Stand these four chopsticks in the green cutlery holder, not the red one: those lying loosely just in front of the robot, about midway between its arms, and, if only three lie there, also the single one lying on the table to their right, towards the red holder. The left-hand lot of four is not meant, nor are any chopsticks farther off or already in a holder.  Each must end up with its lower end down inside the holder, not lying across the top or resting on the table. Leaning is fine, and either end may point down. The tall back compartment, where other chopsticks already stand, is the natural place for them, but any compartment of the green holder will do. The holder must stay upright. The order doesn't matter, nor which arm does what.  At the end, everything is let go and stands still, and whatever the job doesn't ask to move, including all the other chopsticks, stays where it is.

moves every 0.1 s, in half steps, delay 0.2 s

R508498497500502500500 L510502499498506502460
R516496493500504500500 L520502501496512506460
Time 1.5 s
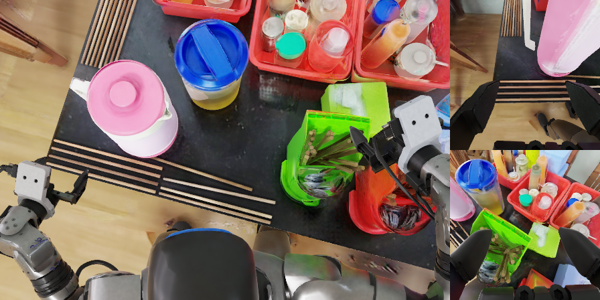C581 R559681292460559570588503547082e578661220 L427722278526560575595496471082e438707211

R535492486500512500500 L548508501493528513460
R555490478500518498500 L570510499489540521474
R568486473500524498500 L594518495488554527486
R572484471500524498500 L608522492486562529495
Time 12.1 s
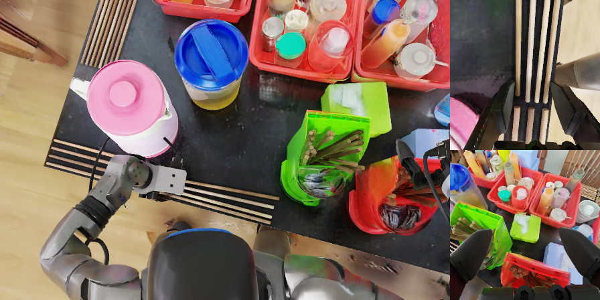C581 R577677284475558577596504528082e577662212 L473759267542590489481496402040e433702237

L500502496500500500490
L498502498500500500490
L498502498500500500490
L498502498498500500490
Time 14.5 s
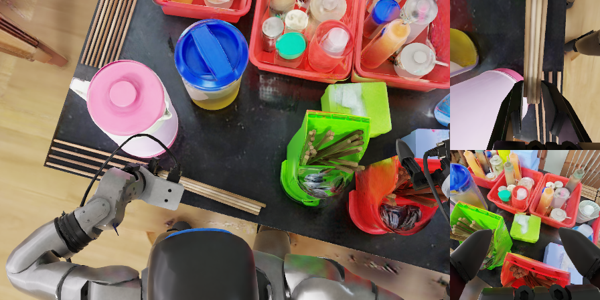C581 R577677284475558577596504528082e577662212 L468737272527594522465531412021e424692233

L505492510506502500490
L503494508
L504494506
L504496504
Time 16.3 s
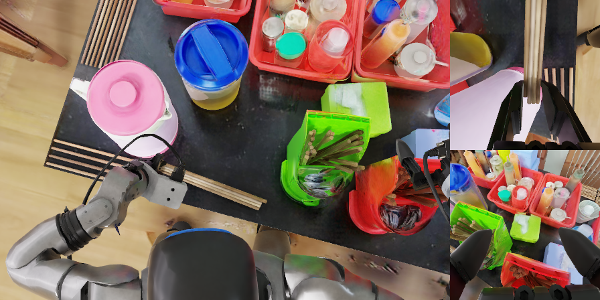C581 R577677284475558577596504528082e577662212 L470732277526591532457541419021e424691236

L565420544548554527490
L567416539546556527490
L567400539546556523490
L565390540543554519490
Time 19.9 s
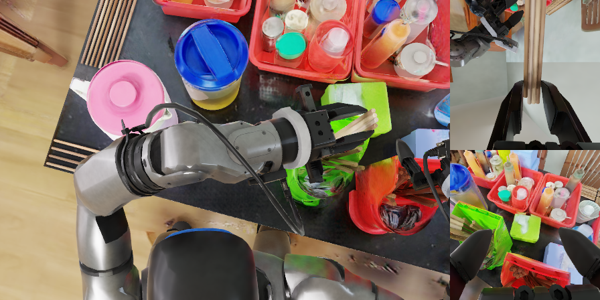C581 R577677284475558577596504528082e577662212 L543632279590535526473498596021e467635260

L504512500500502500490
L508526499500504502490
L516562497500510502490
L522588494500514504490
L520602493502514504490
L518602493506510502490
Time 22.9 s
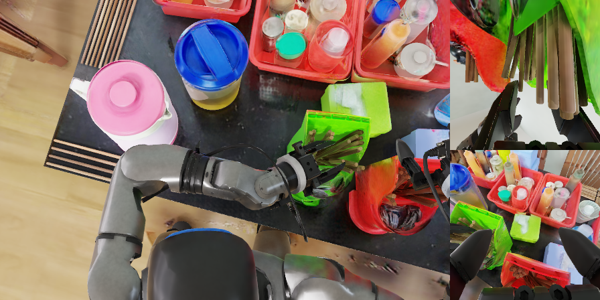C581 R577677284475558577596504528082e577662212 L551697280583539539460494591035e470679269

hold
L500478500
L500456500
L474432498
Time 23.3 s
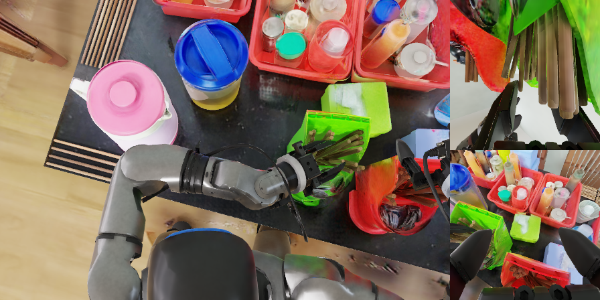C581 R577677284475558577596504528082e577662212 L551696280583539539460494591035e469678270

L446422498
L413438494498502500540
L403456483498504500540
L433478487500504500533
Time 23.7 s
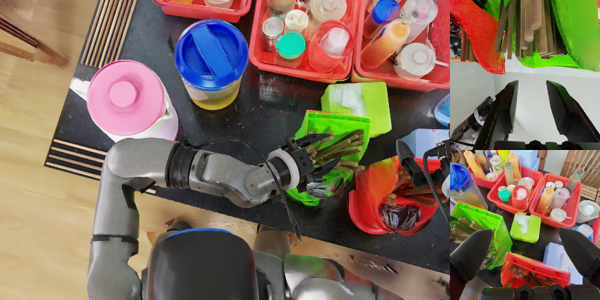C581 R577677284475558577596504528082e577662212 L542685280583539540459494591048e464673271

L475490484500504500514
L499498490498504500505
hold
hold
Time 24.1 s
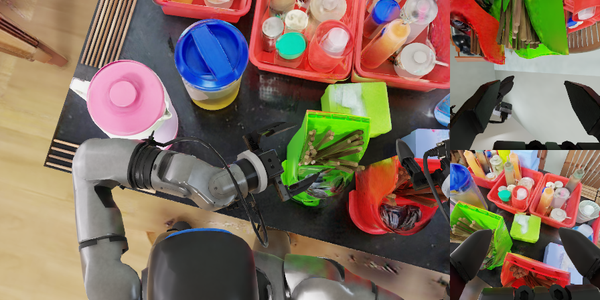C581 R577677284475558577596504528082e577662212 L534682279584538539460494592080e455671271

L500502504
L500502504
hold
hold
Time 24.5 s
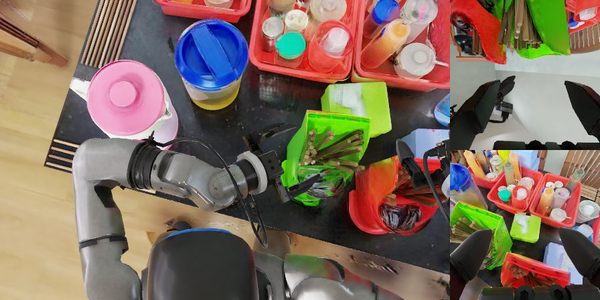C581 R577677284475558577596504528082e577662212 L534682278584539538461494592081e455671271

hold
hold
hold
hold
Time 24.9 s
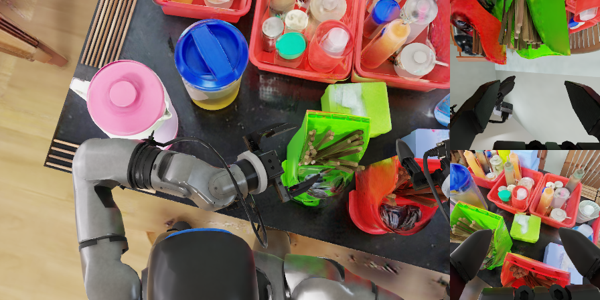C581 R577677284475558577596504528082e577662212 L534682278584539538461494592081e455671271

hold
hold
hold
hold
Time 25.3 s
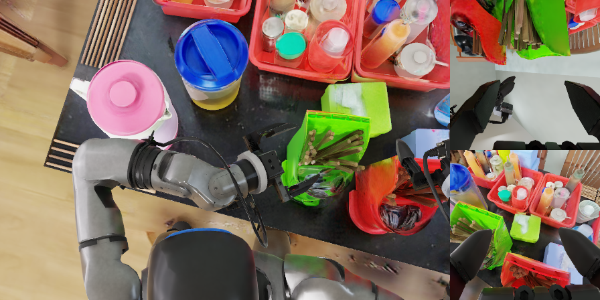C581 R577677284475558577596504528082e577662212 L534682278584539538461494592081e455671271

hold
hold
hold
hold
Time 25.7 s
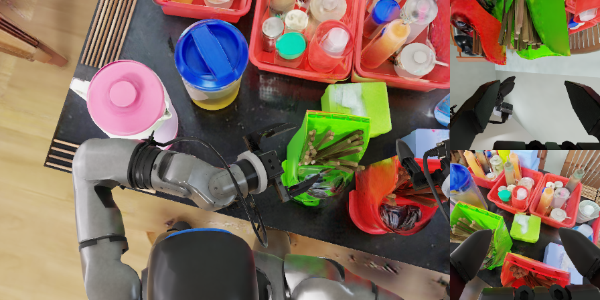C581 R577677284475558577596504528082e577662212 L534682278584539538461494592081e455671271

done
